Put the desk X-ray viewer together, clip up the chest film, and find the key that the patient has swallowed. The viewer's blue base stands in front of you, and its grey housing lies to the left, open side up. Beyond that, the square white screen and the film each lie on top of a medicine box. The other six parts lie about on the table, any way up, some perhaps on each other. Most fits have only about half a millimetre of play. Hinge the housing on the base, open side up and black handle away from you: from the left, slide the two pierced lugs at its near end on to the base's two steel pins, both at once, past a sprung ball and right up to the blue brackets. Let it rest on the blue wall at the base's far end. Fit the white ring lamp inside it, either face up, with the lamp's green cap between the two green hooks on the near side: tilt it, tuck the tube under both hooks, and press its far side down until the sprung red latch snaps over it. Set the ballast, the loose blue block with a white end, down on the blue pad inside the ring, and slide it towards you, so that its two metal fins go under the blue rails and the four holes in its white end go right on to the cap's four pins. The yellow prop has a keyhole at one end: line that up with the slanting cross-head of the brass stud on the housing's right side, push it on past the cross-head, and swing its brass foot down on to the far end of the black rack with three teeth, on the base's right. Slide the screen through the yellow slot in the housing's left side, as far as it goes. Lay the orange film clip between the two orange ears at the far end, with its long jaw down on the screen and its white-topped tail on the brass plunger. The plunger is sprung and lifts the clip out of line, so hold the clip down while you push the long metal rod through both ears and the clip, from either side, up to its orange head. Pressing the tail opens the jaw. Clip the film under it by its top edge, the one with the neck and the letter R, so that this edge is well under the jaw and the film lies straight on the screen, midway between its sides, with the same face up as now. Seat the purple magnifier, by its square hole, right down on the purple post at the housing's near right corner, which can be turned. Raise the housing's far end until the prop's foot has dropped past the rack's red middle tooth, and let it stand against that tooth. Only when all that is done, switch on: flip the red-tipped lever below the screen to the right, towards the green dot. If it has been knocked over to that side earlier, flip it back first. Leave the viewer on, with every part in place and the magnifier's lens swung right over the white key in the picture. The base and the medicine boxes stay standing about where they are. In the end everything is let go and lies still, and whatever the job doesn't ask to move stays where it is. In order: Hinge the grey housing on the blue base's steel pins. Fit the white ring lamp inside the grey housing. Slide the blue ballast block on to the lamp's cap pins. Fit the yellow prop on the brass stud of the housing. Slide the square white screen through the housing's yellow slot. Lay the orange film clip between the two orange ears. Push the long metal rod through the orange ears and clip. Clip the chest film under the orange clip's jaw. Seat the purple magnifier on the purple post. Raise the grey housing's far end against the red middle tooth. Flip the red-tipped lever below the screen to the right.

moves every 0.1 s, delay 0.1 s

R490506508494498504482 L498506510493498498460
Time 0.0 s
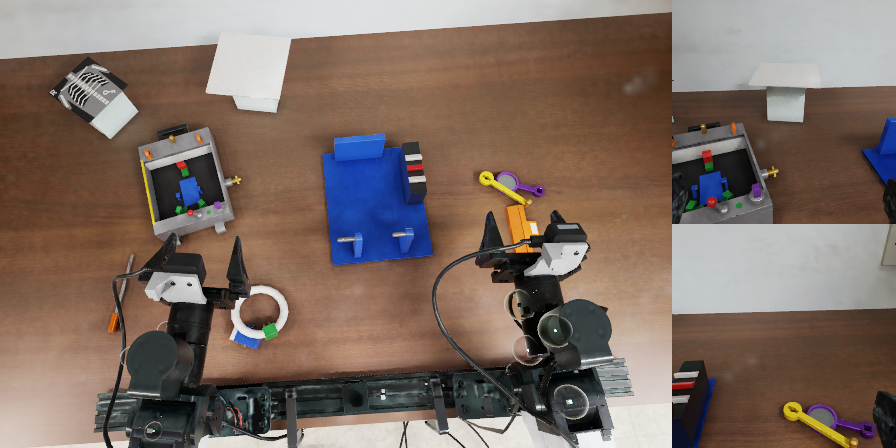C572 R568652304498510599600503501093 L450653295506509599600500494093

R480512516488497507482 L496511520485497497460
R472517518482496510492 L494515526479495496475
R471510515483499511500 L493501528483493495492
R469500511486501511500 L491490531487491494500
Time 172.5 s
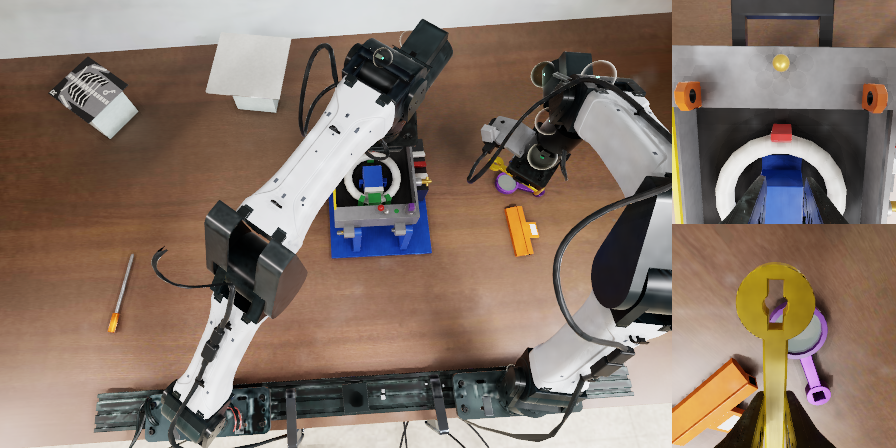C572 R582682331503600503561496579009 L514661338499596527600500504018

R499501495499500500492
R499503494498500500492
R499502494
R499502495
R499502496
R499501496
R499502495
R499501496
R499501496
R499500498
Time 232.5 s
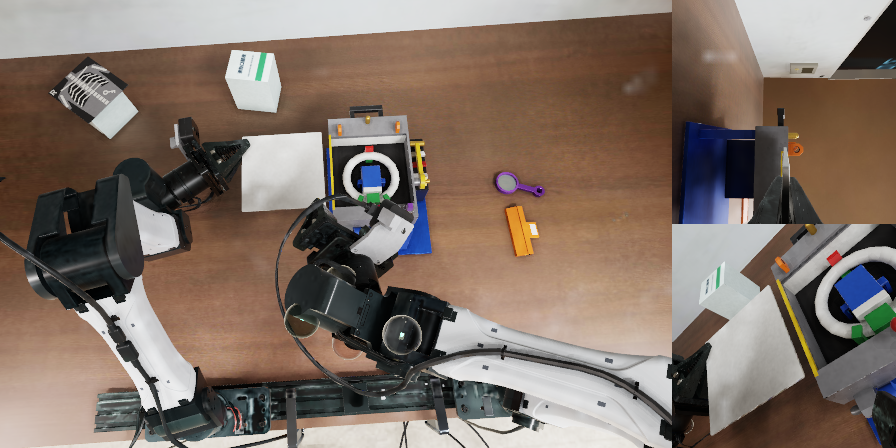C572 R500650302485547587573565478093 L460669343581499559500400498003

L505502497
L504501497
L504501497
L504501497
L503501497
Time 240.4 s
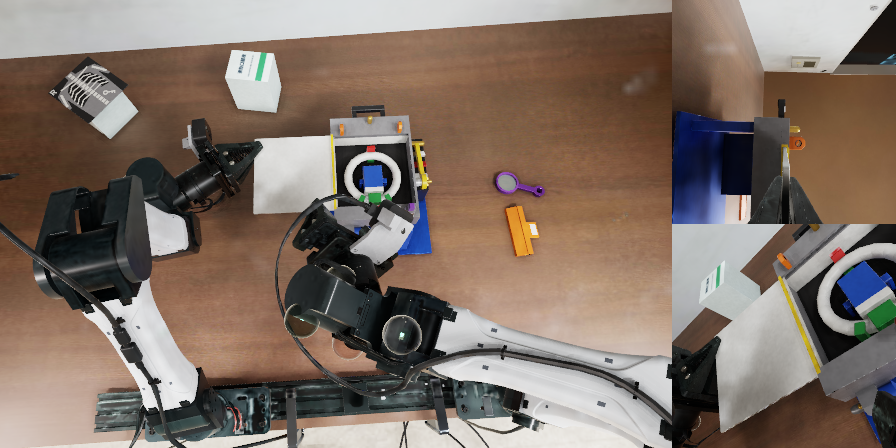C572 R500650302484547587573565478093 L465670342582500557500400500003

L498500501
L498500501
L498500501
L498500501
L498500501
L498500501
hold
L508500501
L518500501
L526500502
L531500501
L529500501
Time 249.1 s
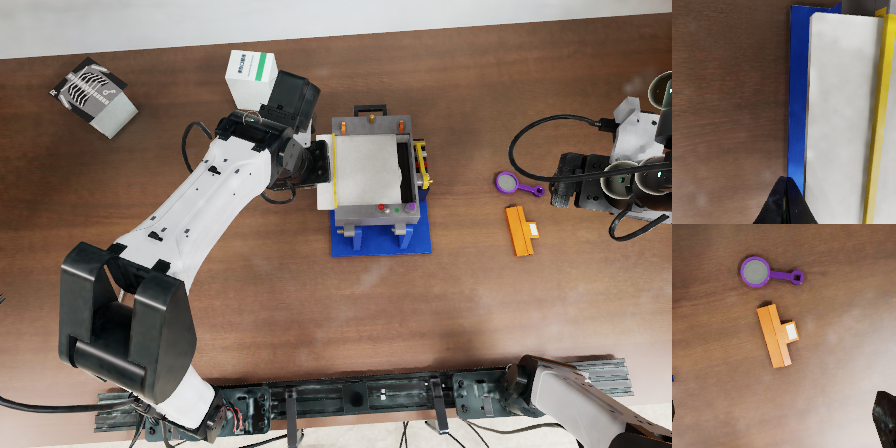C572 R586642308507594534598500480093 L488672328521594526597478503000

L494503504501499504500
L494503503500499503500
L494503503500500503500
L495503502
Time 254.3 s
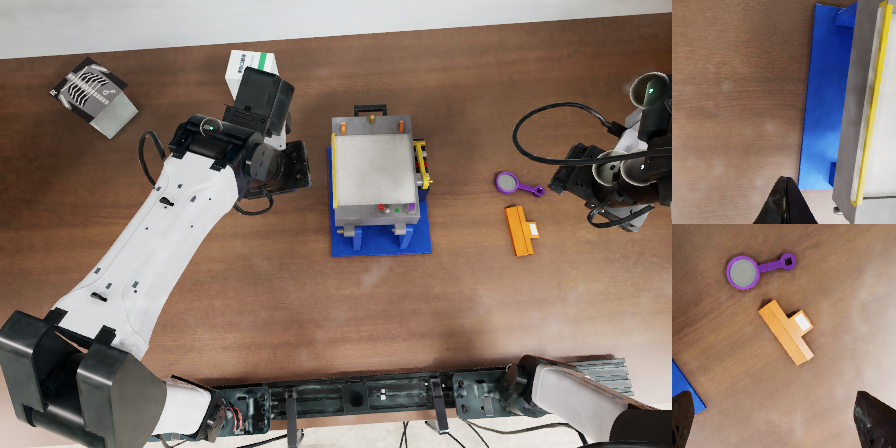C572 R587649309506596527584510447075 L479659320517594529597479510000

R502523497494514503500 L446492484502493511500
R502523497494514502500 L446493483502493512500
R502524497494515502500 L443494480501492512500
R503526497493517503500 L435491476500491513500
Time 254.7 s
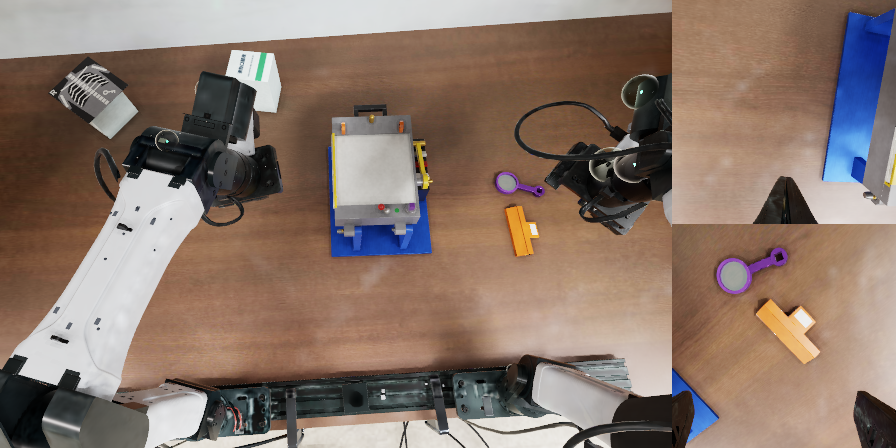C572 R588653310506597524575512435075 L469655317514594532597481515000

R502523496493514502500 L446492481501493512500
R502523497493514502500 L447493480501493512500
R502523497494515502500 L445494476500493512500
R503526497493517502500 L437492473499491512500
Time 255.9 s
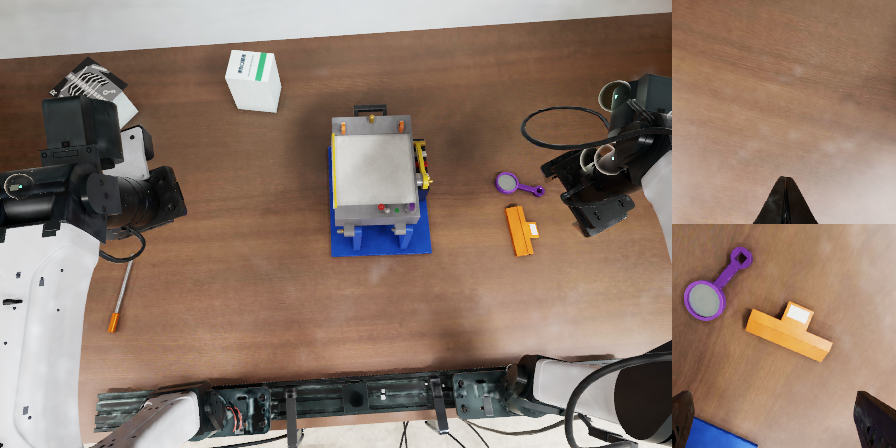C572 R589663311506599514545510411075 L438646305500594534595489530000

R502522495494513500500 L456484478500495511500
R501525494493516500500 L470487484501497510500
R502528495493520500500 L479492487500498509500
R503535495492521500500 L481493487500498508500
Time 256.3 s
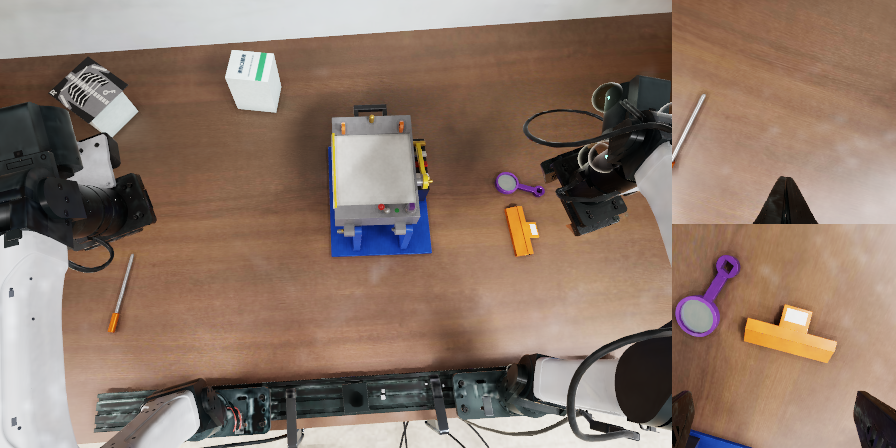C572 R590667312506599510529508405075 L428644301496594533594493534000

R502536493492518500500 L481494487500497508500
R501531492493514499500 L481494487500496508500
R501527491494509499500 L485495488499497507500
R501525491495506499500 L490499491498498505500
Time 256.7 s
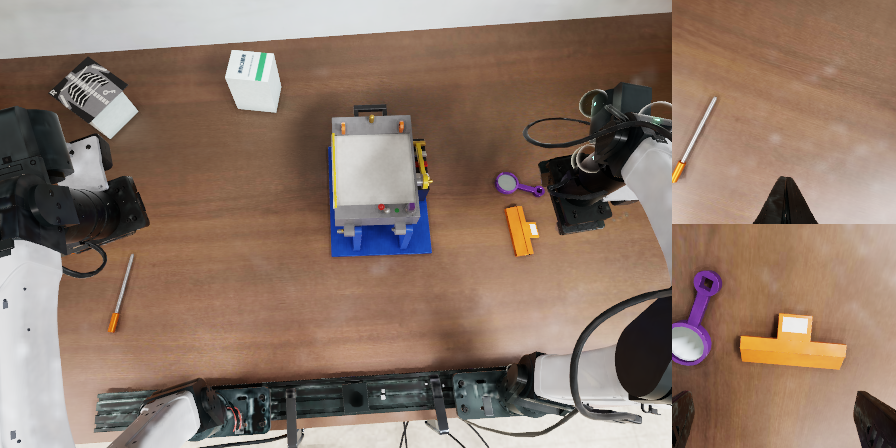C572 R590674313506600506513506401075 L426643299492594534594495535000

R501525491494503499500 L493502495498499503500
R501524490494502499500 L496502498
R501523490494502499500 L499502499
R500522490494502499500 L501502499
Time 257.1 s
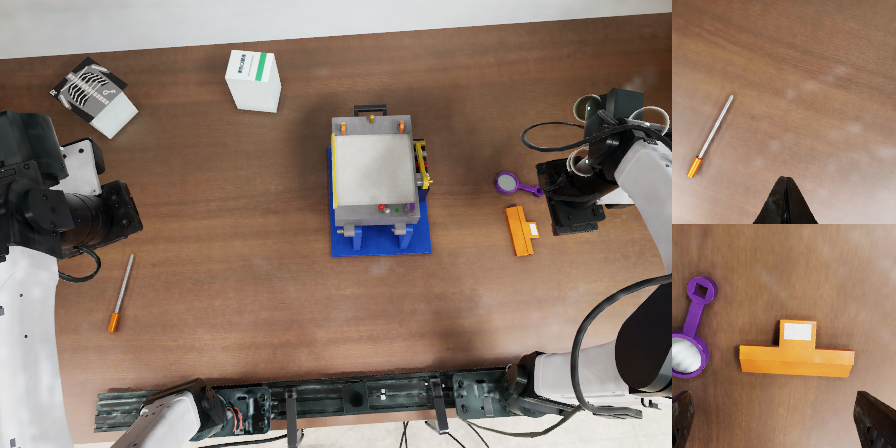C572 R590677313506600506511506401075 L423642298488594533593499536000

R500523490494502499500 L501502499
R501521490495501499500 L501502499
R501518489495501499500 L501502499
R500515489495501499500 L501502499
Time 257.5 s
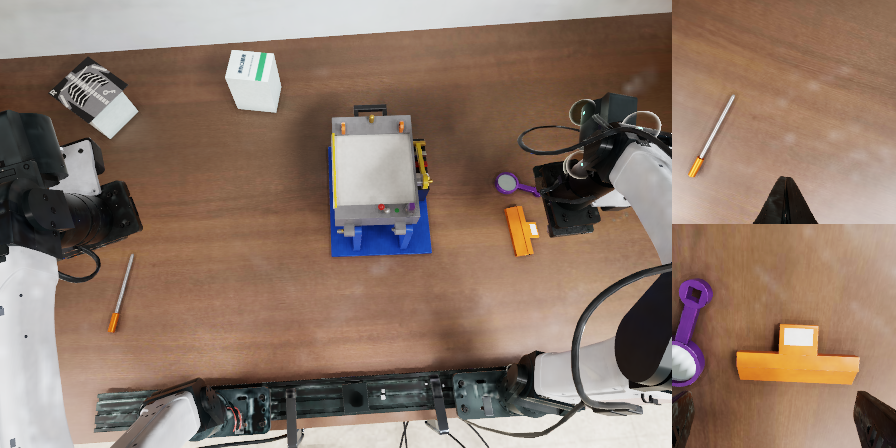C572 R590680313506600506510505401075 L423642298488594533593500536000

R500514490495501499500 L501502499
R500513490495501499500 L501502500
R500513490495501499500 L501502500
R500511492495501499500 L501502499
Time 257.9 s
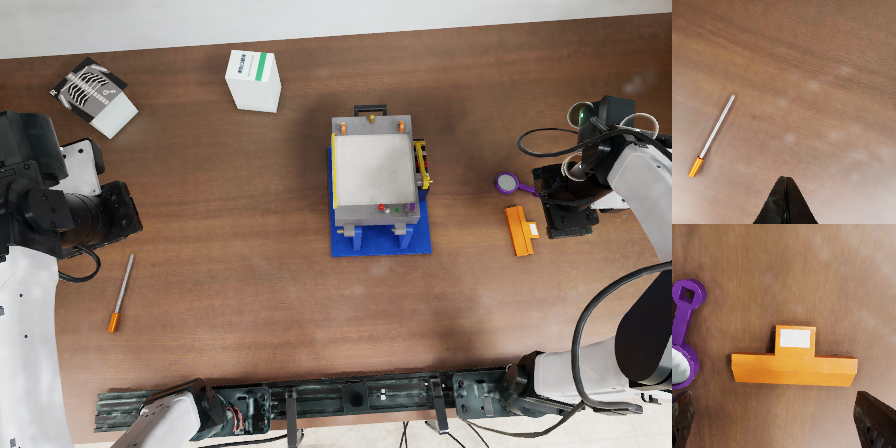C572 R590681313506600505510505401075 L423642298488594533593500536000

R500506495497500499500
R501503498
hold
hold
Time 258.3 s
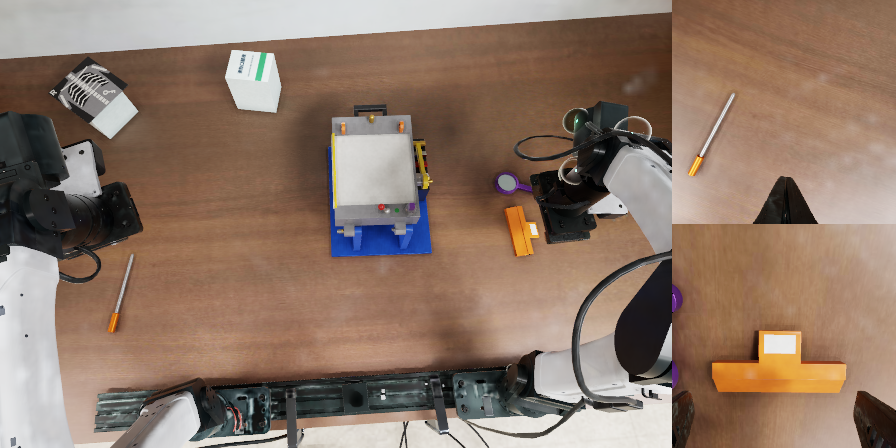C572 R591684311507600501509500400075 L423643297488594532593500536000

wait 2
R501508500
R502515500
R501518498
R501515497
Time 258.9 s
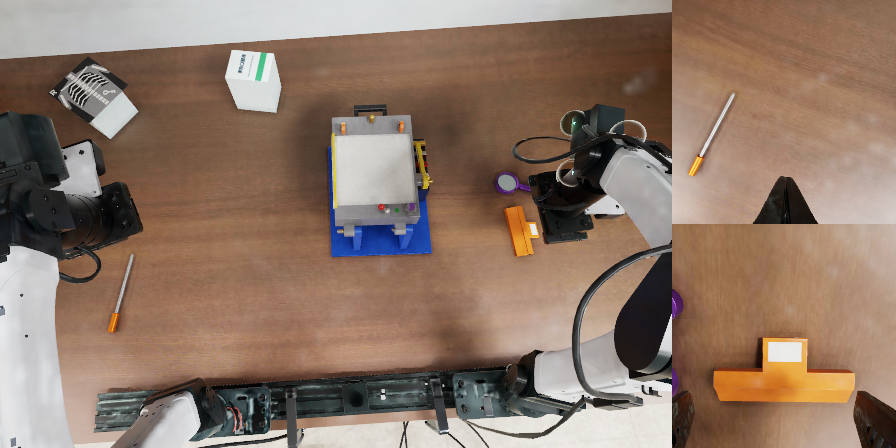C572 R591687311508600502509501400075 L423643297488594532593500536000

R501511498
R502509499
R502509499
R502509499
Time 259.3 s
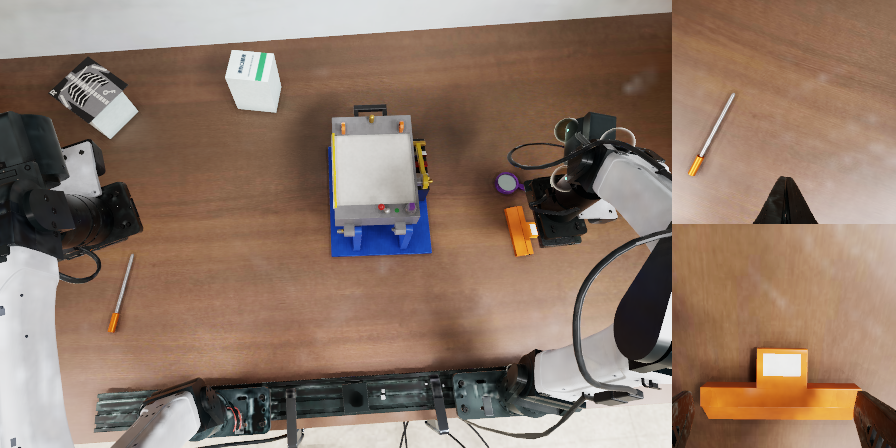C572 R591691311508600502509501400075 L423643297488594532593500536000

R502509499
R502508499
R502505499
R501502499
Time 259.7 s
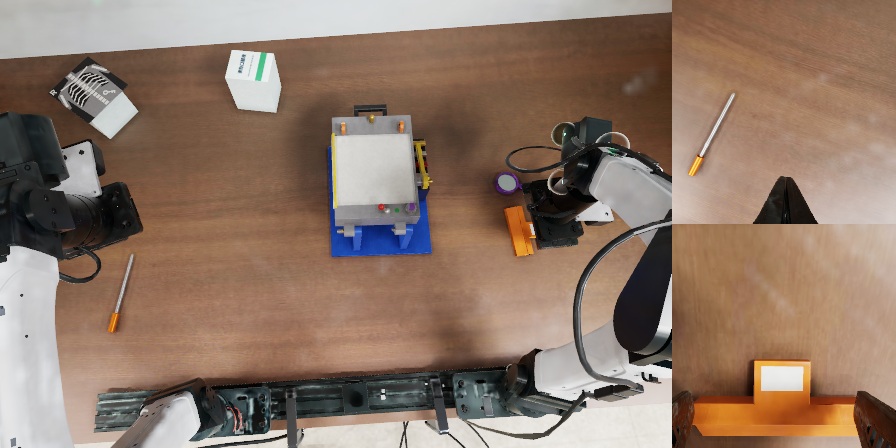C572 R591694311508600501508501400075 L423643297488594532593500536000

hold
hold
R502503499
R503506499500499499500
R502507499
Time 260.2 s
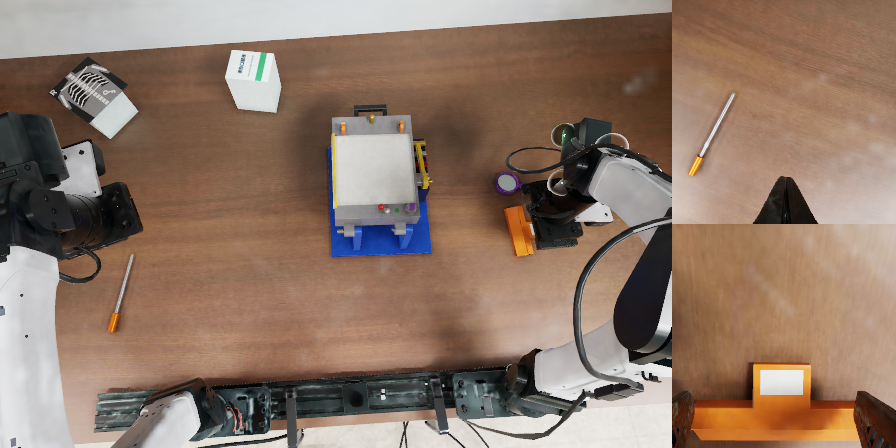C572 R592694311508600502508501400075 L423643297488594532593500536000

R501504498
R501502499
hold
hold
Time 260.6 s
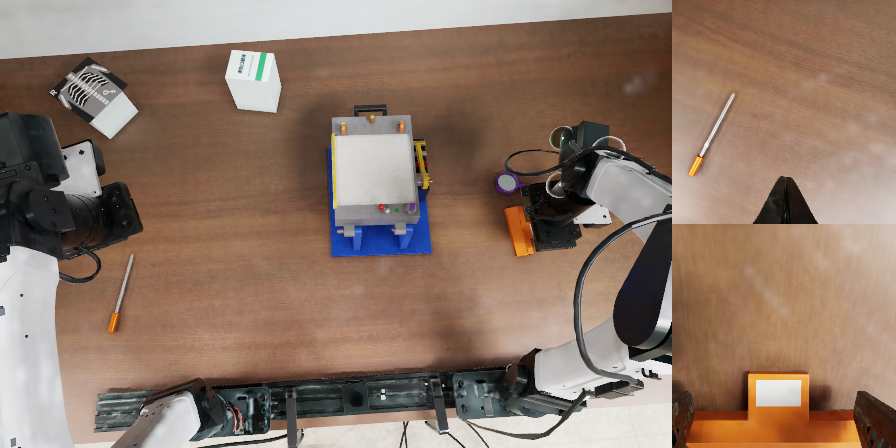C572 R592696311508600501508500400075 L423643297488594532593500536000

R501503500
R501506500
R501505499
R501503498
hold
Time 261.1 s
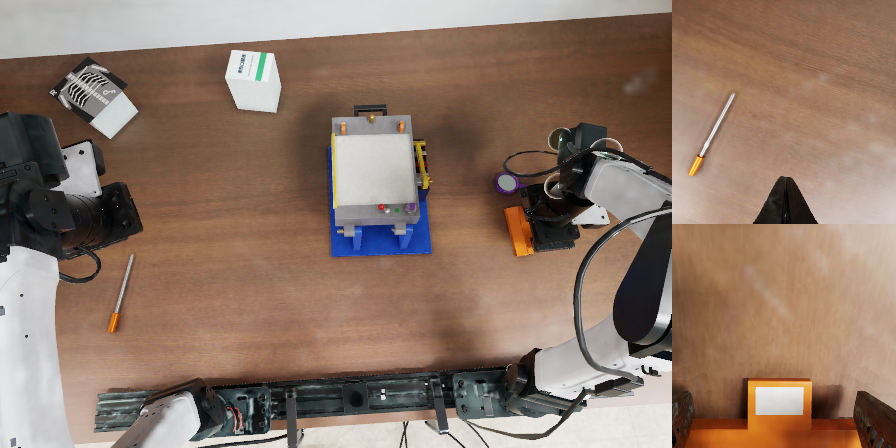C572 R592697311508600501508500400075 L423643297488594532593500536000

hold
hold
R501500500500499500460
R500500500500500500460
R500500500500500500460
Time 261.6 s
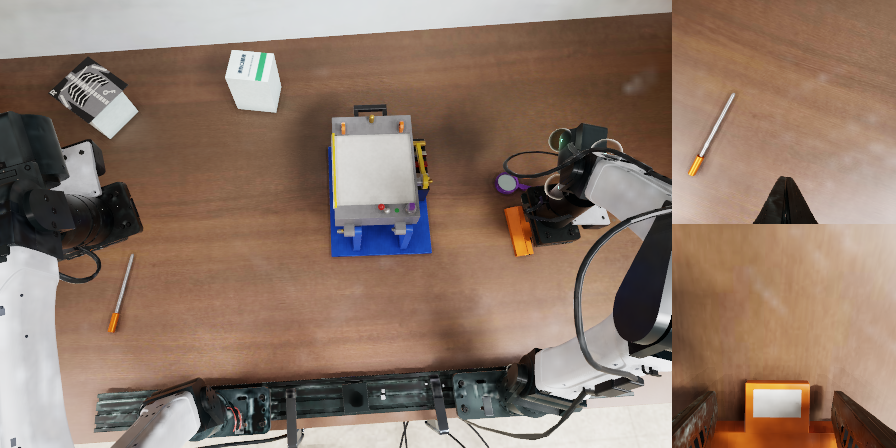C572 R592697311508600501509500400053 L423643297488594532593500536000

R500500500500500500465
R500500500500500500472
R500500500500500500472
R500500500500500500472
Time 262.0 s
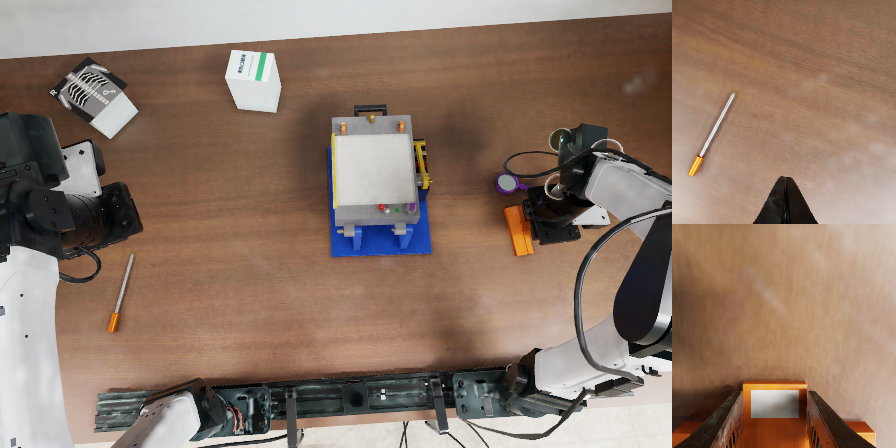C572 R592697311508600501509500400029 L423643297488594532593500536000

R501476507503501499490
R502452513506502498490
R497443516507498498490
R492441523510494497490
R479452521508488498490
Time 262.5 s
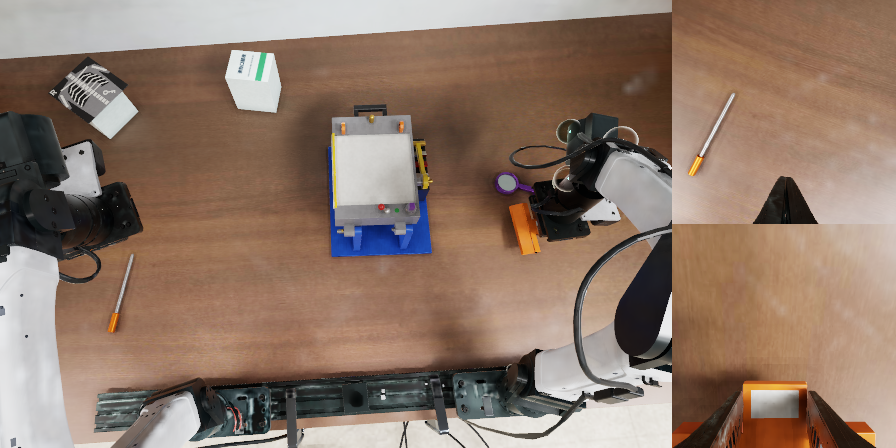C572 R592688310508600499509498400029 L423643297488594532593500536000

R468462520505483499490
R474470518506486499490
R472466523508484499490
R466459527509481499490
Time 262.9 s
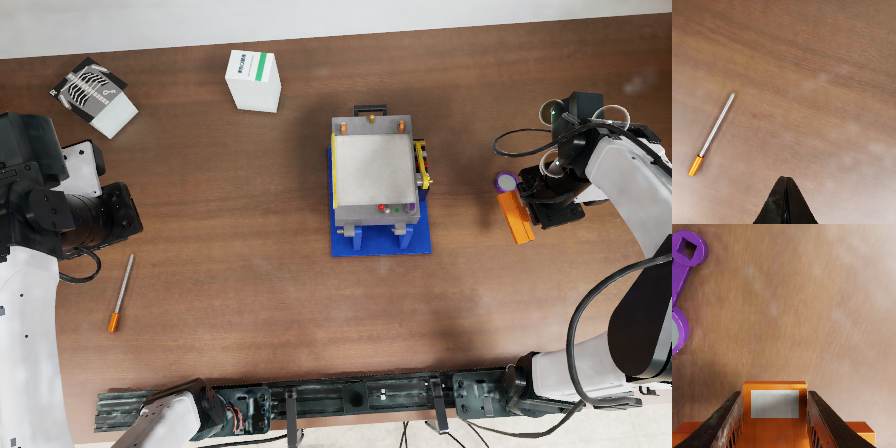C572 R584681313509600500524498403029 L423643297488594532593500536000

R458453533511477498490
R456453533512475498490
R459458529510477498490
R461461526509478499490
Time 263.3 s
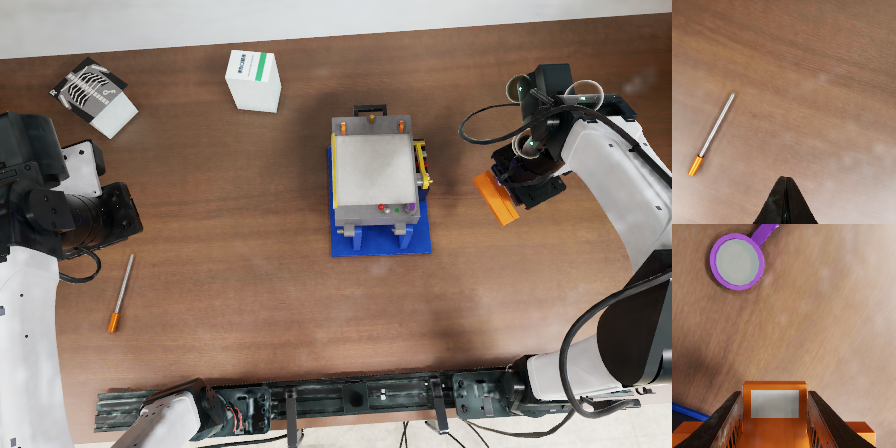C572 R571671321509599508546503411029 L423643297488594532593500536000

R469469522508482499490
R469474521506482499490
R466477520505481498490
R469480519505483498490
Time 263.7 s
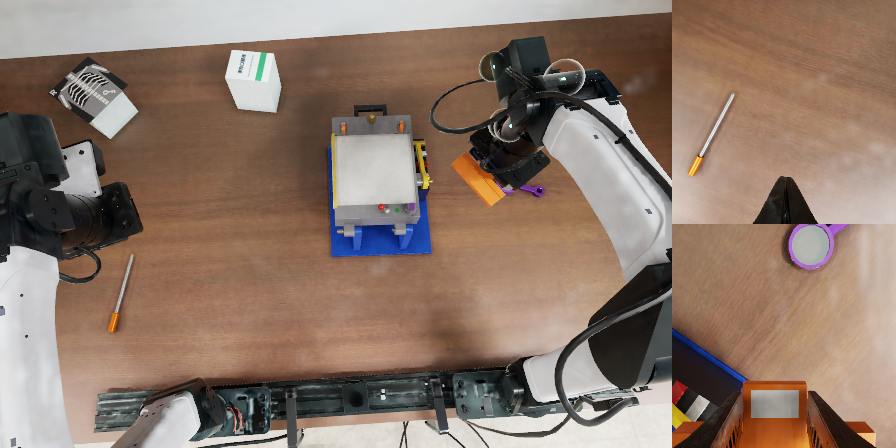C572 R561663327508598516562508422029 L423643297488594532593500536000

R467480519506482498490
R465479520506481498490
R469481518505483499490
R467482518505482499490
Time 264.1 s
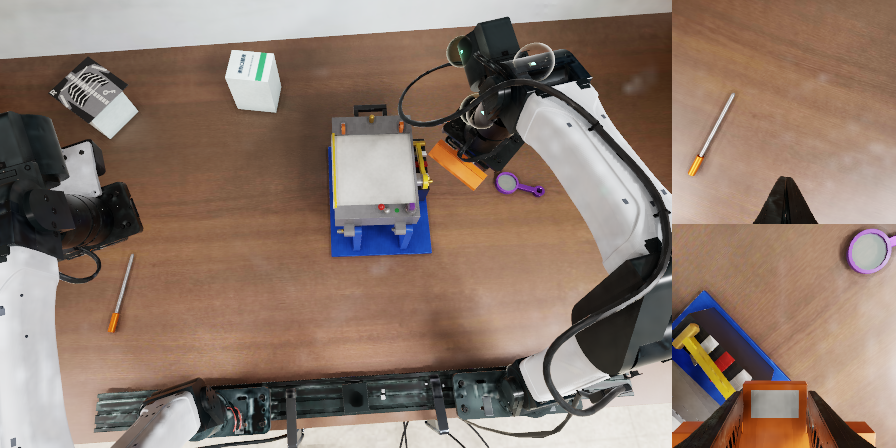C572 R551659333506597521576509435029 L423643297488594532593500536000

R465482519505480499490
R468484517505483499490
R465485516505481499490
R463486518506480498490
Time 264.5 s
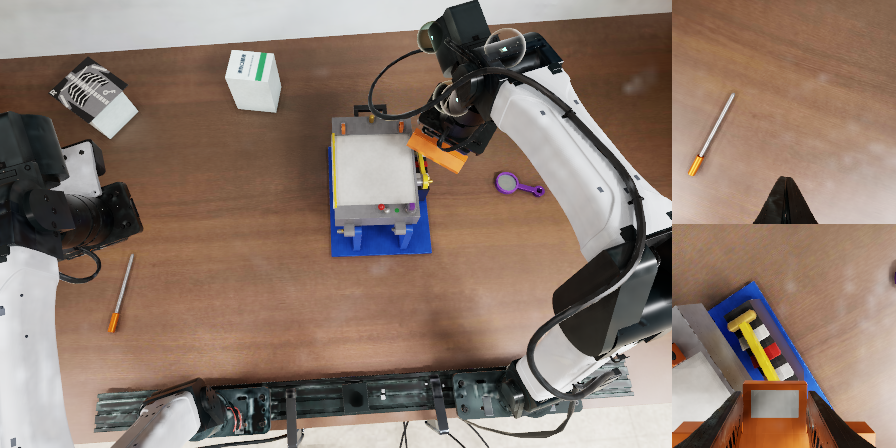C572 R543656338504597525585510448029 L423643297488594532593500536000

R467487516506483499490
R465488516506481499490
R462487520507480499490
R466487518506483500490
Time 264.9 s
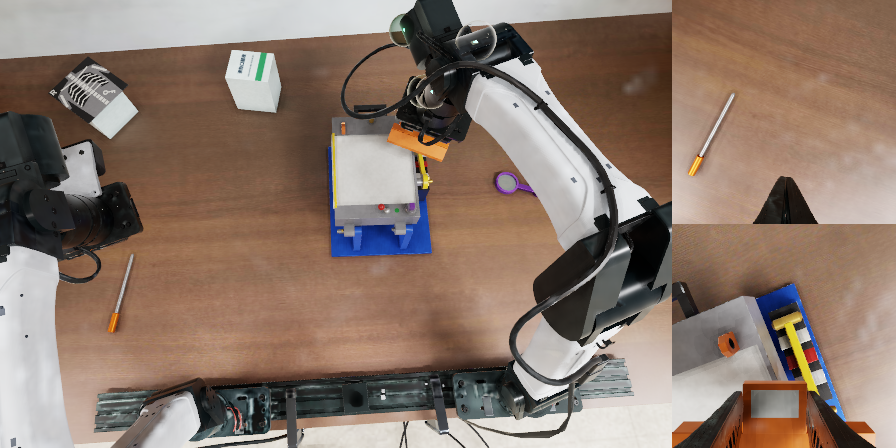C572 R533655343501596529594510466029 L423643297488594532593500536000

R464489517506482499490
R465489517506482500490
R465489515506482500490
R468492512506484500490
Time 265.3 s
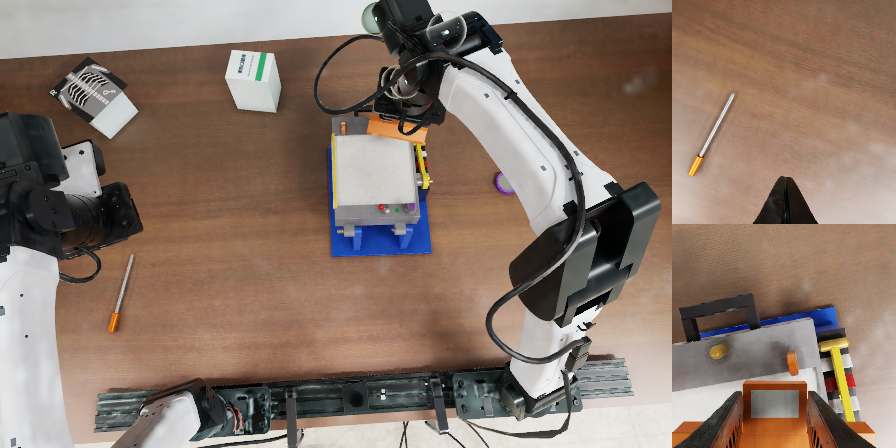C572 R525654348498594533598509481029 L423643297488594532593500536000

R471493511505486501490
R475494509504488501490
R477494508504490502490
R481492505504492502490
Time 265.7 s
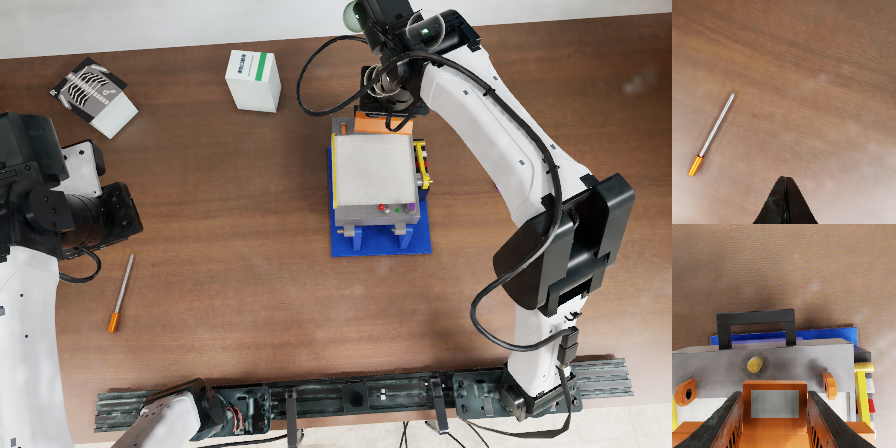C572 R519656352495593535600507495029 L423643297488594532593500536000

R484493503503494503490
R485495502503496503490
R486499502502496503490
R487503500501496502490
